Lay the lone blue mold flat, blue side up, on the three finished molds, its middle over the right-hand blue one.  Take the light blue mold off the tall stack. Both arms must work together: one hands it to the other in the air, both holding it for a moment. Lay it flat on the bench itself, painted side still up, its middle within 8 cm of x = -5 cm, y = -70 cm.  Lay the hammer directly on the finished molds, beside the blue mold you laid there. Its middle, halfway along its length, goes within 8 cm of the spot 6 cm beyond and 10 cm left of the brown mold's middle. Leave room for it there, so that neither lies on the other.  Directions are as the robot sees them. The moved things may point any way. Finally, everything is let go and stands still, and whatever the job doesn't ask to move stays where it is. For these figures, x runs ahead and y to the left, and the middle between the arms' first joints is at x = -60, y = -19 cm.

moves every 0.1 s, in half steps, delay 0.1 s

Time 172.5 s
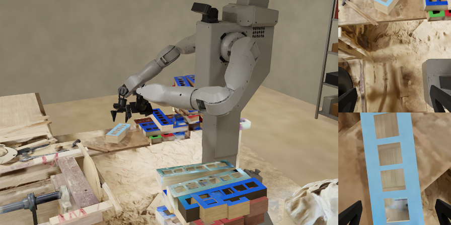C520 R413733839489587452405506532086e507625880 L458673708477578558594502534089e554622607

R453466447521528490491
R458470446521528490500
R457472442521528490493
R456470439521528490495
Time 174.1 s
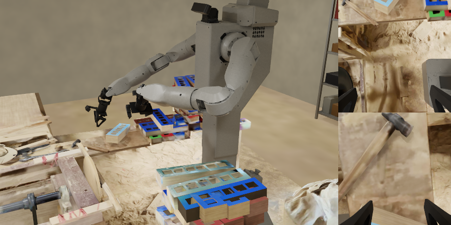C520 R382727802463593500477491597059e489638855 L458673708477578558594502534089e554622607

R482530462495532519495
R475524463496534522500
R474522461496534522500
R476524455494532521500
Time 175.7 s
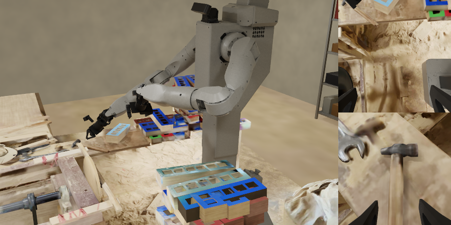C520 R371739786438575522533499594049e490657828 L458673708477578558594502534089e554622607

R494494500
R494494506
R494494504
R494494504
R494496504
R497496503
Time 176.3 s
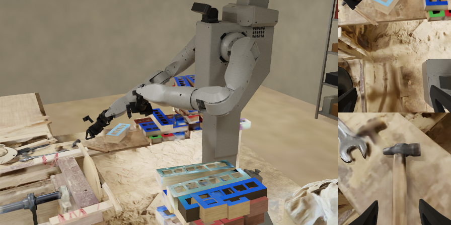C520 R370738785438575522534500594049e490657827 L458673708477578558594502534089e554622607

hold
hold
hold
hold
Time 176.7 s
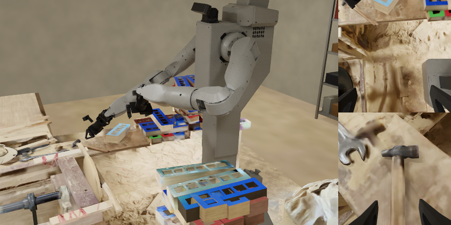C520 R370738786437575523534500594049e489657826 L458673708477578558594502534089e554622607

hold
R496522501
R492544505500502500500
R491556507
R494558498500504500500
R496556494
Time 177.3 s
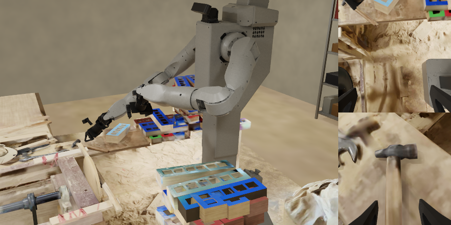C520 R368747789437574524536500593049e489659820 L458673708477578558594502534089e554622607

R496556494
R496542492
R499528496
R499514491
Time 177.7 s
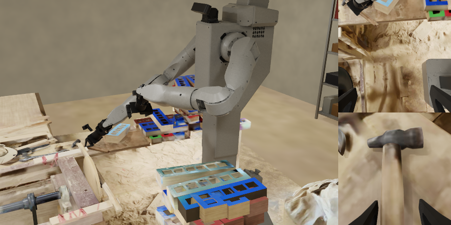C520 R367756789438574525537500593049e488660811 L458673708477578558594502534089e554622607

R498508493
R498506499
R500508500
R500506500500498500460
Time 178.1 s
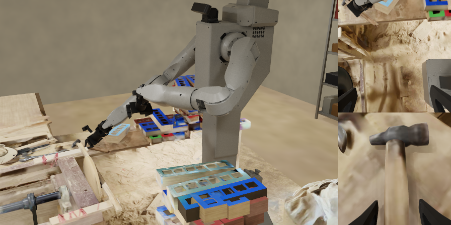C520 R367757789438574525537500593049e487660809 L458673708477578558594502534089e554622607

R500502494500498500460
R500500494500500500474
R501500498503500499485
R501500498501500498484
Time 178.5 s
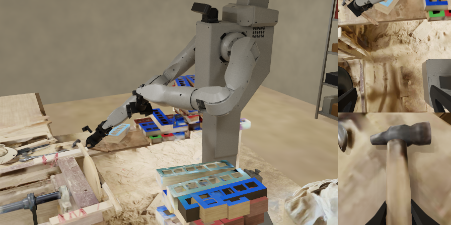C520 R367757788437574524536501593026e487660808 L458673708477578558594502534089e554622607

R500500500501500498484
R500488500
R500476500
R500450500
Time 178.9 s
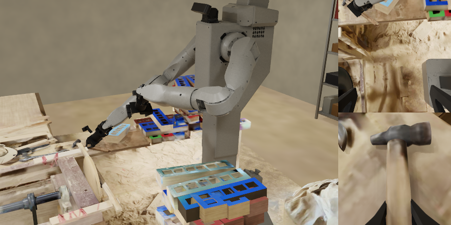C520 R368756787439575524536499593026e488660811 L458673708477578558594502534089e554622607

R496428505
R486394508e512494572
R481374510500500506490e512490572
R487416506500500506490
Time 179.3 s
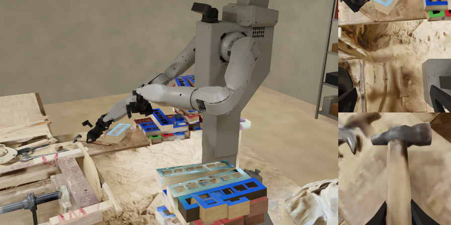C520 R368740787439575525537499593026e489659820 L458673708477578558594502534089e554622607

R493466502
hold
hold
R492492497
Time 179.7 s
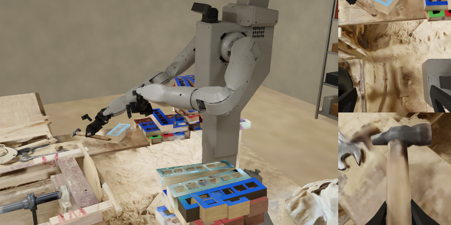C520 R369738788439575525536499593026e490659825 L458673708477578558594502534089e554622607

R492490499
R491490501
R493492502
R495494502
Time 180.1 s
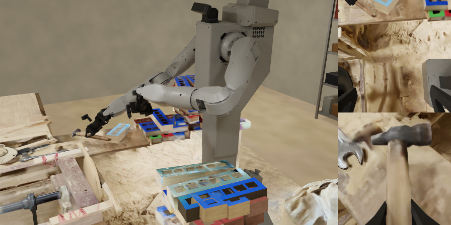C520 R368737787438575524536499593026e490659824 L458673708477578558594502534089e554622607

R499498504
hold
hold
hold
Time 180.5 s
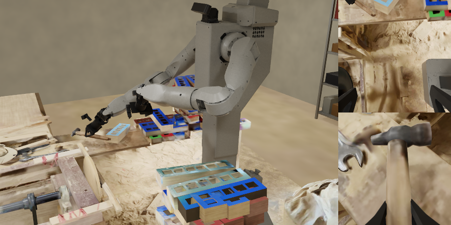C520 R367736788438575525536499593026e490658826 L458673708477578558594502534089e554622607

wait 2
R497456509500482500490
R492412521500466500490
R501400543499458502490
R509406569503460503490e524446634
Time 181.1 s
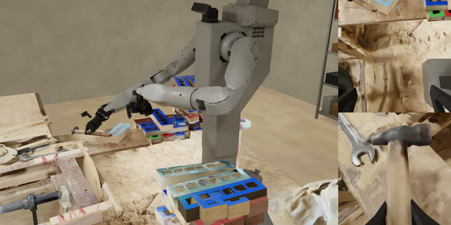C520 R367726787435575512519501598026e492654836 L458673708477578558594502534089e554622607

R536440577504458499490e539448633
R558466570503456499490e547446628
R570486564503458497490e550442620
R574492565503458497490e549438611
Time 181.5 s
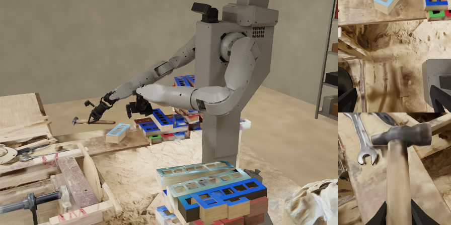C520 R374717797433574495494501600026e497645857 L458673708477578558594502534089e554622607

R569488568503460499490e545430604
R565484573503462499490e544426595
R563486572504462499490e539424585
R561488567502464501490
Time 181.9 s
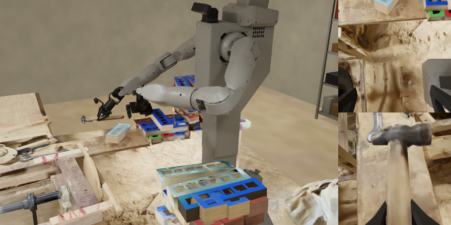C520 R387715807438575477466500594026e505633874 L458673708477578558594502534089e554622607

R561490561502466501490
R561490554502466501490
R563490550501466498490
R561490548501466498490
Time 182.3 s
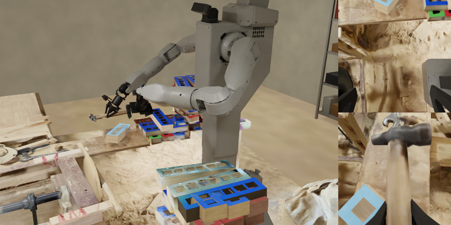C520 R400713815446575462442500582026e510619885 L458673708477578558594502534089e554622607

R562492546502464501490
R563492542500464500490
R569496538500464500490
R569496534500464500490
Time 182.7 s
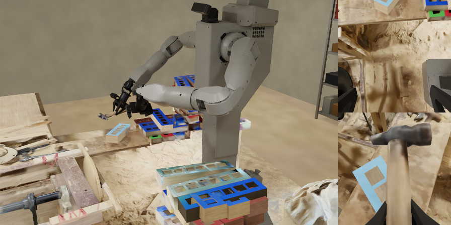C520 R413712822458575449422499562026e514608891 L458673708477578558594502534089e554622607

R570496530498464499490
R570498525499464497490
R568500523500464500490
R570500519500462500490
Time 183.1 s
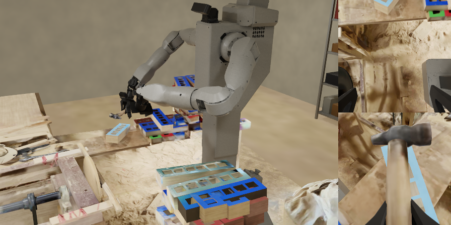C520 R427712826474575439407499538026e517601894 L458673708477578558594502534089e554622607

R571500515499462497490
R572502513499464497490
R570502513498464499490
R574502514499464497490
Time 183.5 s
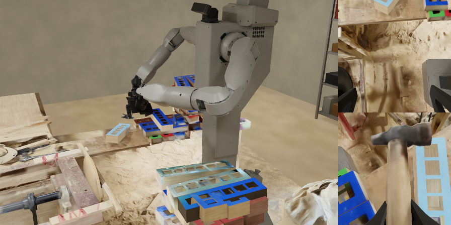C520 R442712829493575435400499509026e518596896 L458673708477578558594502534089e554622607

R574502514499464497490
R574502514499464497490
R572510513501466498490
R570518513501468498490
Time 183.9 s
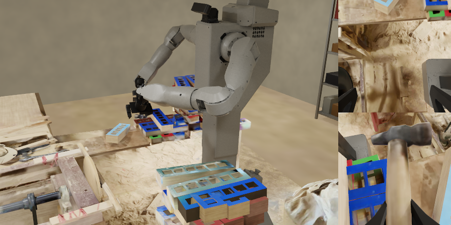C520 R457713832512576436402500481026e519594896 L458673708477578558594502534089e554622607

R556540510504476499490
R543558509509484499490
R524566504508496501490
R513562498506504500490
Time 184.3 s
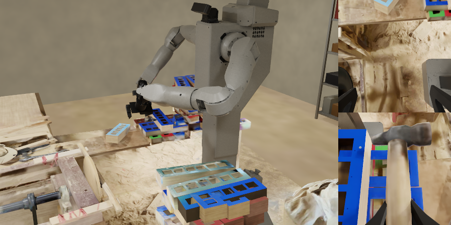C520 R465721835520580443406500466026e520596896 L458673708477578558594502534089e554622607

R506550500506506500490
R502528501
R499524502503504499490
R501526504504504499490
